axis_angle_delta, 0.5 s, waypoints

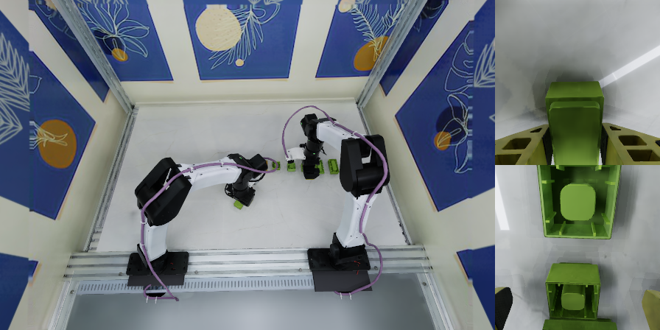R 366 -252 21, -2 -1 -100, 100 -1 -2, 91. L 223 22 19, -1 0 -100, -55 -83 0, 31. Camera -113 -5 851, 51 0 -86, -2 -100 -1

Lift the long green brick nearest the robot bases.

right position: 0.2 0.1 3.9; rotation: 0.99 -0.12 0.01 11.8; gripper: 9.2
left position: 0.0 -0.1 1.0; rotation: -0.96 0.23 0.15 4.3; gripper: 2.1
